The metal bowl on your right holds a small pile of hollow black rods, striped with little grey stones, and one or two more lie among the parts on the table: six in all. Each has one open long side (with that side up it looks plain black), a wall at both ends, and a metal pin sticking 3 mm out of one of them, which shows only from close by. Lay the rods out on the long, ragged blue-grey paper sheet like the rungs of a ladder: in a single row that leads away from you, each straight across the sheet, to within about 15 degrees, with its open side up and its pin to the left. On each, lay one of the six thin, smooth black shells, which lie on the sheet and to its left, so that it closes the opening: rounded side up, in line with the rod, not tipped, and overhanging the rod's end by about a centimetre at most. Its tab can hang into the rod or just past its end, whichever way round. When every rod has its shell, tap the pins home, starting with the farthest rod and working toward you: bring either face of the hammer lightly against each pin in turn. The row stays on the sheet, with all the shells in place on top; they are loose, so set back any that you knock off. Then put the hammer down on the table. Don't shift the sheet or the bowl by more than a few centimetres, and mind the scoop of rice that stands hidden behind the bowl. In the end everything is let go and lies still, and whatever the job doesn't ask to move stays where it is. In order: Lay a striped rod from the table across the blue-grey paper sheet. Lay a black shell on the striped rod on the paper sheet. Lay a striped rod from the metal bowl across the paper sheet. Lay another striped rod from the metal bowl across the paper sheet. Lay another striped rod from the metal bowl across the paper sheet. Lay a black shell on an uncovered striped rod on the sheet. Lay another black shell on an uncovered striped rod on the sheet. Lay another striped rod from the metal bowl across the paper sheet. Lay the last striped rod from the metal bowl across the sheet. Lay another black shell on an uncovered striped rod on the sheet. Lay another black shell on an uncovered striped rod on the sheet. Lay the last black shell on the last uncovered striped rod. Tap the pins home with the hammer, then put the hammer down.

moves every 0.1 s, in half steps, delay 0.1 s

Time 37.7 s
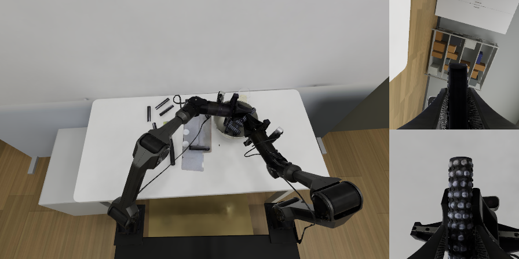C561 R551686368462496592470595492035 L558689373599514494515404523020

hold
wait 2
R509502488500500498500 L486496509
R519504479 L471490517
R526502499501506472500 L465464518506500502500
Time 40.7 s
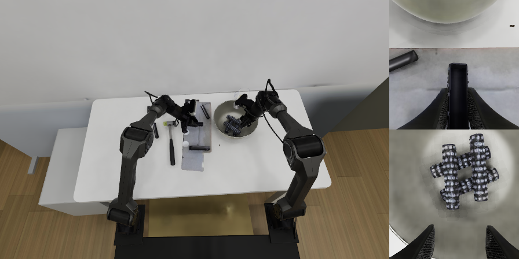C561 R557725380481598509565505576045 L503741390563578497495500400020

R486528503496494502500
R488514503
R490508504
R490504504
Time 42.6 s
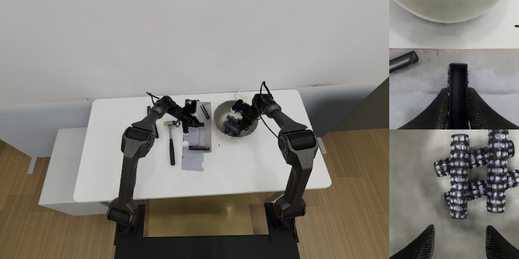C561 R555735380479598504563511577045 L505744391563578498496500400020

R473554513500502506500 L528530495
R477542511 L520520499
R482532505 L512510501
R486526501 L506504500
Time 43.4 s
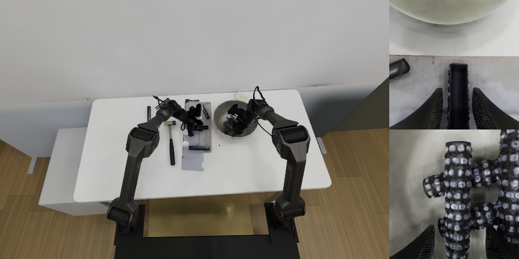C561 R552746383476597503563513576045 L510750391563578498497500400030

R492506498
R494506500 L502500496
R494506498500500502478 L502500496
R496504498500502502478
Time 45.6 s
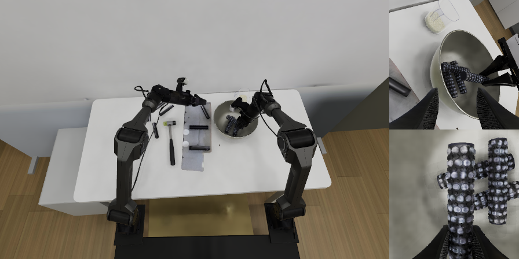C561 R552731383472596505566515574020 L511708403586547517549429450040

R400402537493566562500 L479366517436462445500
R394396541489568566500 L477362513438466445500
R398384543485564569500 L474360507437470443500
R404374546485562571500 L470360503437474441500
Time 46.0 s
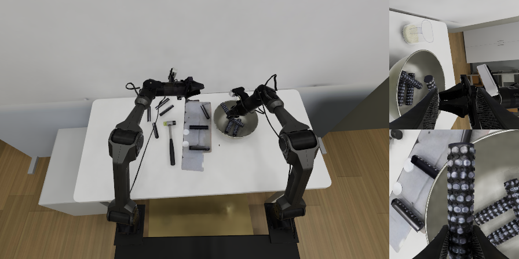C561 R536715389445582515579546541020 L508685407593527527528404497040

R410364542481558573500 L466358498437480439500
R416356540479556575500 L464358494437484437500
R426350537472552577500 L480376495446490447500
R432344535470548579500 L498396496458494456500
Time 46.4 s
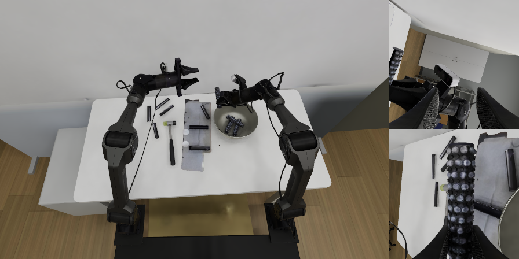C561 R522696396424559528563577509020 L503664408594506534494406535040

R443340529466542579500 L516434501477498473500
R451336526466536581500 L528464505491500488500
R461334518462530582500 L522482505
R469332515462526584500 L512496505
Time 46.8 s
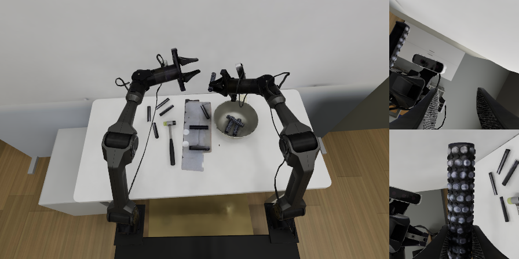C561 R514673402413531538525595480020 L507656408594499535483412544040

R480352509467518571500 L502502504
R486376503473512559500 L500502504
R492416500484506537500 L500502504
R496448496493504520500 L500502504
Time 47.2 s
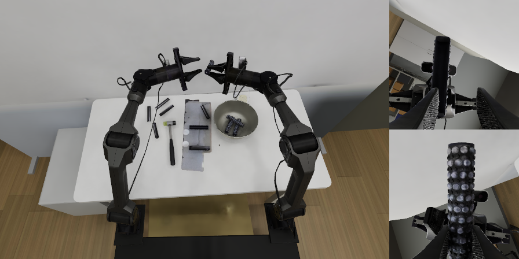C561 R512656405411508544490592463020 L507656408594499534483412545040

R498468496500502510500
R498474494
R496476494
R496478494
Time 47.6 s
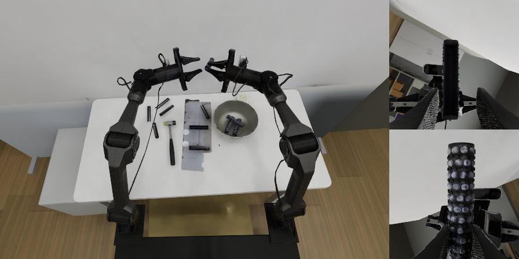C561 R512654405411507546488592462020 L507656408594499534483412544040

R496480494
R498480494
R498480492
R498480494
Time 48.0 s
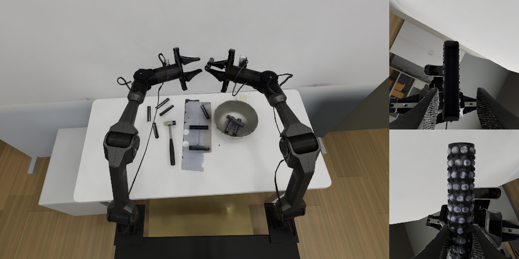C561 R512654405411506546487592462020 L507656409594499534483412544040

R498480494
R498480494
R498480494
R498480494
R498480494
R498480494
R498482494
R496486496
R498490498
R498494498
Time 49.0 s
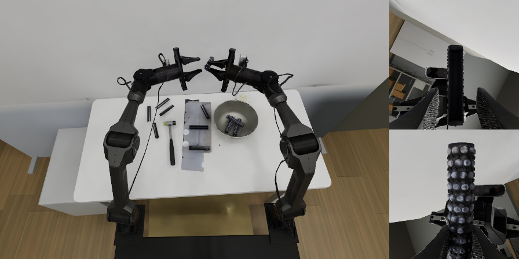C561 R512652405411505545486592463020 L507656409594499534483412544040

R500494500
R500494500
R500496500
R500496500
R500496500
R500496500
R500496500
R500496500
R500496500
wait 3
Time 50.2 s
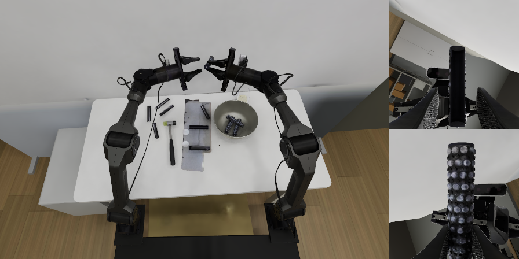C561 R512652405411505546486592463020 L507656409594499534483412544040

hold
L522498507500504502500
R502500500 L543496514502508506500
L551498514500506504500
L549504512
L534504510
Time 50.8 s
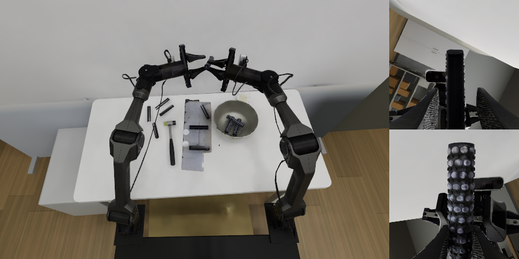C561 R512652405411505546486592463020 L514656411595501531487410542040

L520502507
L508502504
L504500502
L502500502498500500474
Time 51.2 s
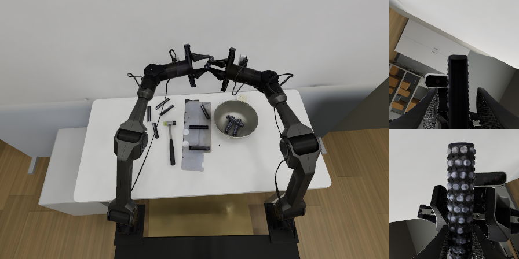C561 R512652405411505546486592463020 L516656412595501531487411543040

L502500500498500500474
L502500500498500500487
L502500500498500500494
L502500500498500500494
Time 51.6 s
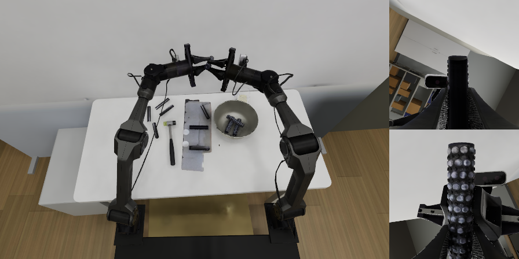C561 R512652405411505546486592463020 L517656412595501531487411543020

L502500500498500500494
L502500500498500500504
hold
R500502500500500500516
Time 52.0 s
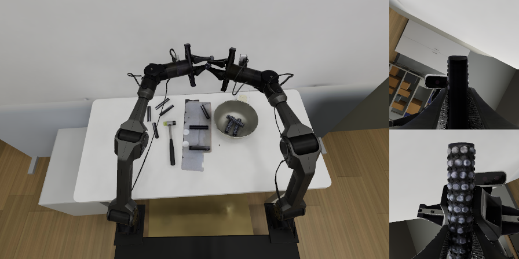C561 R512651405411505546486592463020 L517656412595501531487411543020

R500502500500500500516
R500502500500500500510
hold
hold
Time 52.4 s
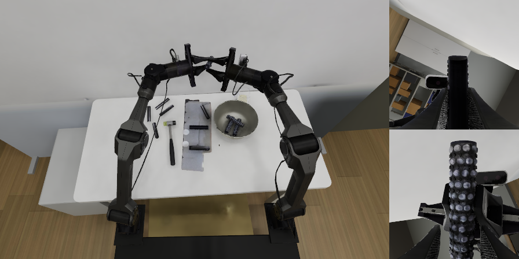C561 R512651405411505546486592463035 L517656412595502531487411543020

hold
R516504495502500498500 L484498499
R530506491504500496500 L468496501
R543524490519502479500 L466474500
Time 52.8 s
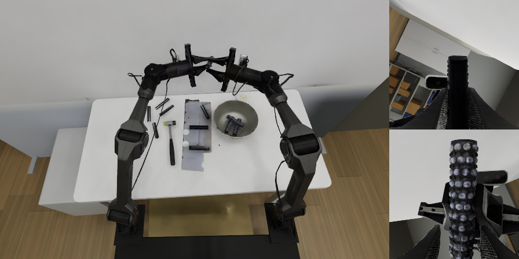C561 R513651404411504546486592464035 L517656412595502531487411544020

R550540492534506462500 L466448500
R548560494551504444510 L482468499515502513500
R546572498559504433510 L496506500529502527500
R548576500563502427505 L502572504546504548500
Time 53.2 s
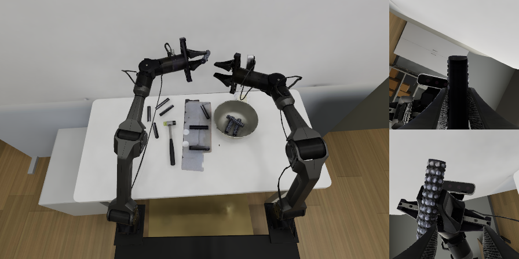C561 R520657401413514548509599487044 L513650413595503532491407536020

R550574500564500423500 L504614510557506561500
R554572500564496421500 L504636504565514567500
R556572499562492421500 L504636494567520569500
R558594503554488422500 L499626482569528567500
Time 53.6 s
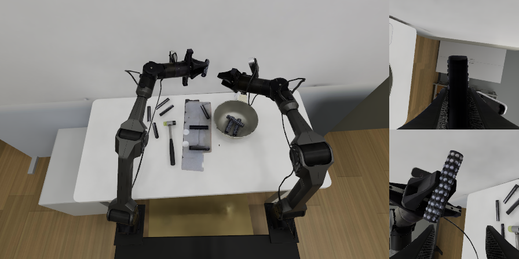C561 R525667399420529552543588518045 L513669414592523531521403510020

R562614509546486422500 L495618476569534565500
R565638513538484422500 L491616470567540563500
R568650511534480419500 L488614465565544561500
R572660505528474419500 L484614457561550559500
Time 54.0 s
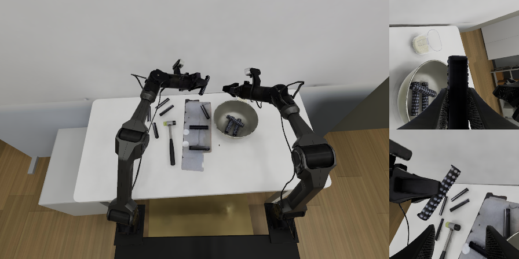C561 R535686398431549554572551547045 L512693409584548524554424464020

R572666499524470419500 L480610453559554557500
R577666488522462417500 L477606445556560555500
R577662480522456417500 L473604441554564553500
R563646481517456429500 L469600434550570548500
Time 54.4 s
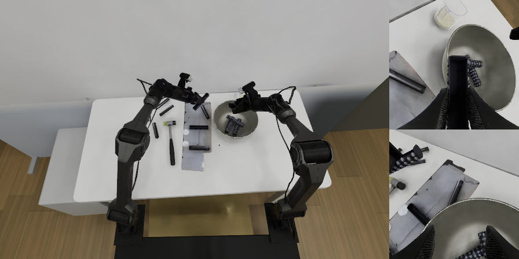C561 R545711395446569549573510567045 L508712400573566515553457427020

R547632486513460441500 L467596432548574546500
R524598499508476462500 L463592426544578542500
R506572510503488480500 L462590422540580540500
R500544510500496492500 L469582431533570532500
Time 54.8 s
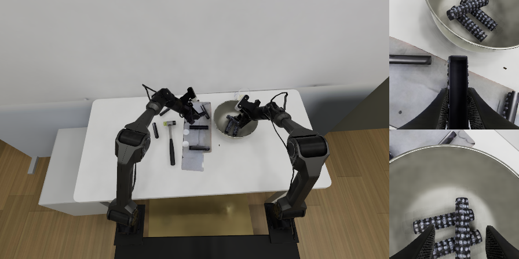C561 R550726394455577545561490579045 L503726390562578505527484405020

R500528506 L479576441525562525500
R502514506 L496560462515538515500
R504510506 L509546478508520506500
R504512506 L509532488500506502500
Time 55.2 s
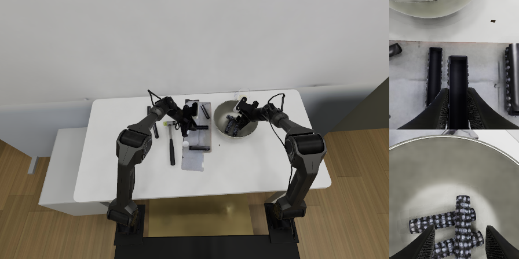C561 R550729394455578544559489580045 L501737382552585499496501400020

R504512506 L504522492
R504510506 L500512492
R504510506 L498508492
R504510506 L498506492
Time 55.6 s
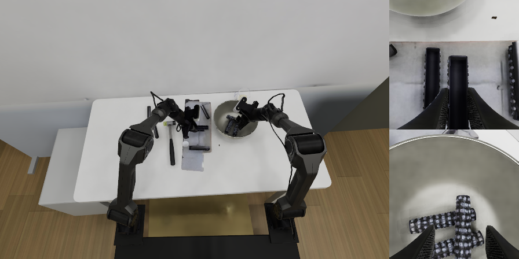C561 R550730394455578544560489580045 L502739382552586498495501400020

R504510506 L498506492
R504510506 L498506492
R504510506 L498506492
R502508504 L498506492
R502504502 L500504494
L500502496
hold
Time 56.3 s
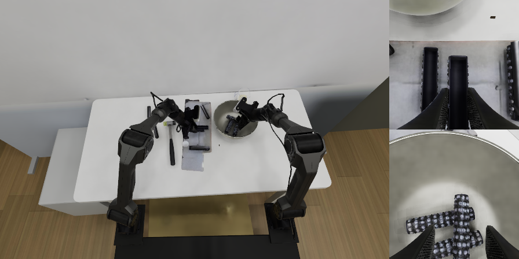C561 R550731395456578544560489579045 L502740381552586498496500400020

hold
R487528519492502490500 L512520497512500501500
R474556535487504481500 L522540495524500501500
R472568539487506481500 L530546499522500501500
R477566531489504487500 L530536505516500499500
R485550523494502494500 L524522509508500498500
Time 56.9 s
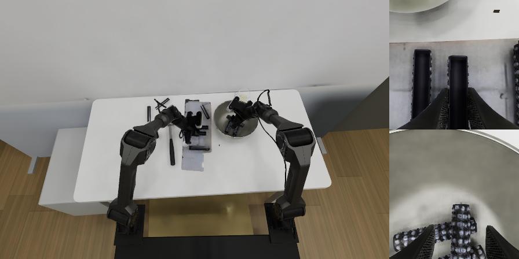C561 R545740400463585539560489579045 L506747381551586506495510401020

R489538522 L516520505
R493522516 L508514502
R495514512 L506504502
R498506506 L504498504502500500514
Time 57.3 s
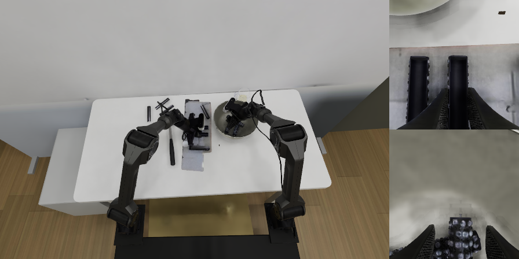C561 R544745402465585538560490579045 L507750380551586506495509401020

R500502504 L504496504502500500510
L504496504502500498505
L504496504
L504498504
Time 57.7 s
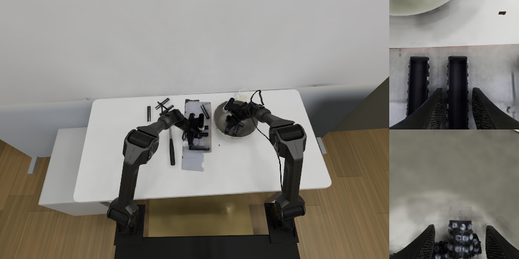C561 R544746403465585538560489579045 L507750380552585506496510401031

L502498502
R500500500500502500478
R500500500500500500478
R500500500500500500489
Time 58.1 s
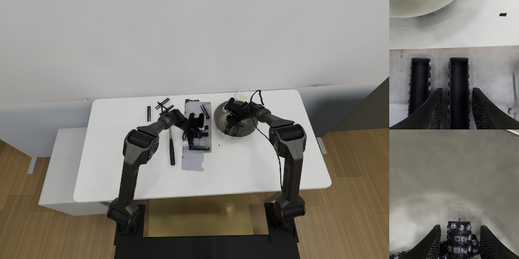C561 R544746403465585539561489579029 L508750381552585506496510401031

hold
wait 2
R500500500500500498490 L496482502
R500500500500500498490 L492462502
R500500500500500500494 L486426505502498502500
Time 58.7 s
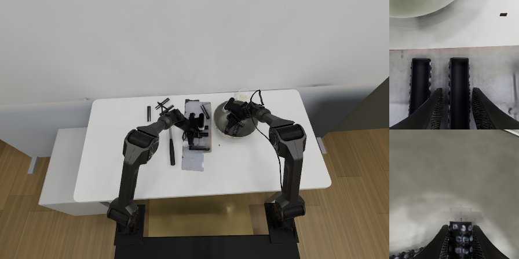C561 R544746403465585539561489579020 L507749381552585507496511401031

R500500500500500500494 L482394509504496504500
R500500500500500500494 L448408542519486515510
R500500500500500500504 L416434574535476526510
R508488492 L389452601551470532505
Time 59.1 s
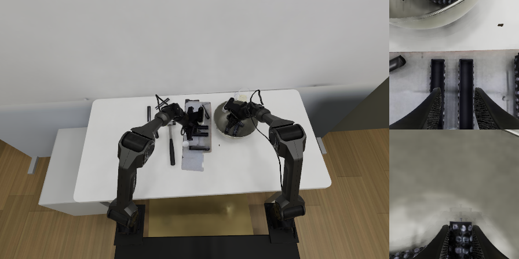C561 R544746403465585539560489579020 L502735385546587516499518402040

R517474487 L378454617563466533500
R525444473 L383434615571470529500
R536422458 L393412613577476524500
R518416449489510516500 L415380600583488516500
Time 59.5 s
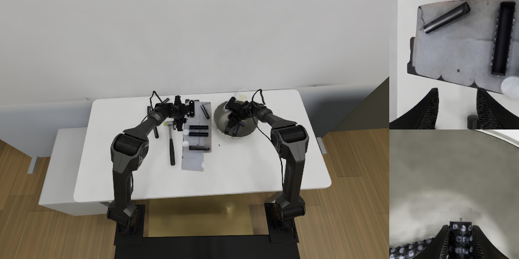C561 R546739401465585540560488579020 L484728403525581552507552415040

R497420444481522529500 L434358589588498510500
R453432442466534548500 L467338559590512502500
R421438442455540564500 L492326536590524498500
R402434445449540574500 L532332491580544492500
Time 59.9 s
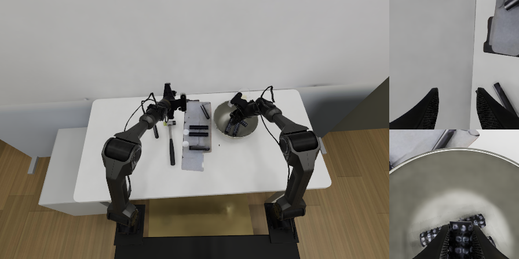C561 R542727394454582535572511568020 L477706415525549583502586449040

R392424449446540578500 L558342459573558487500
R392406453446536580500 L576370419557566485500
R392390455446532582500 L585392394545572484500
R398372457446526584500 L580424370529576485500
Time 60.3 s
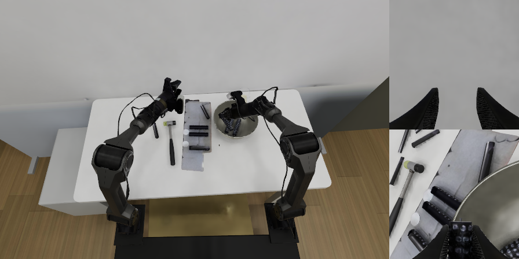C561 R526715388431567528571558540020 L488685406556517581498598482040

R404362460446520584500 L575444355519576487500
R412348460444514584500 L563468345506576490500
R420338458444510586500 L556482338498576494500
R440352463455504574500 L537494358494564498500
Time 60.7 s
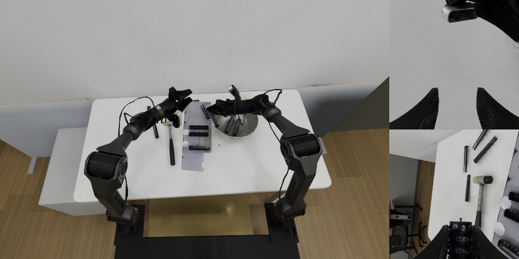C561 R513698384412543523546588512020 L498678386582507556499599489040

R455370468463500562500 L524500379492552500500
R475414477480498539500 L509500426494530500500
R489448483491498522500 L502498462496514500500
R495468486499496512500 L497496486
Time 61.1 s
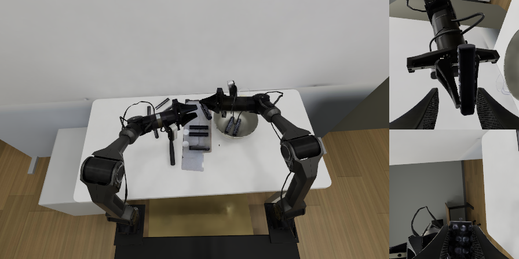C561 R506681382404519521518598492020 L503678368595507532496599487040

R497476488500496508500 L494496496
R497478488500496506500 L494496496
R497480488502496506500 L496496496
R499480488502496506500 L496496496
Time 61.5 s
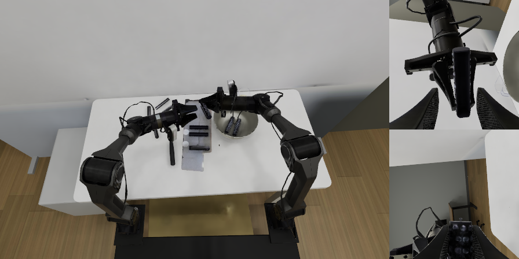C561 R506681382404519521517598491020 L503678368595508532496599487040

R499480488504496506500 L496496496
R499480488504496506500 L496496496
R499480488504496506500 L496496496
R497480488504496506500 L496496496
R499480488504496504500 L498498496
R499484488
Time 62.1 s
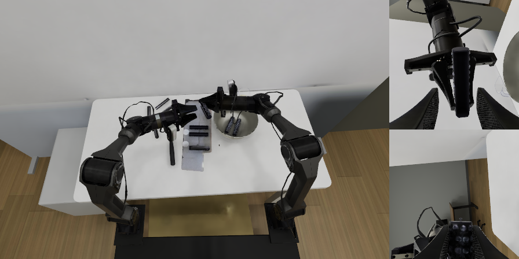C561 R506680381404518521517598491020 L503677368595508532496599487040

R498488490
R498490490
R498490490
R498490490
R498490490
R498490490
R498490492
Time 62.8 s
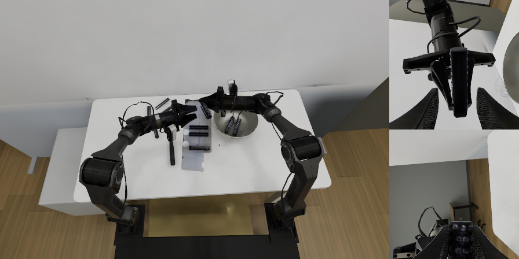C561 R506679381404518521516598492020 L503677367595508531497599487040

R498492492
R498496494
R498498496
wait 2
R500498498 L522502507498498498500
R502500500 L543504512496496496500
L551506518496494498500
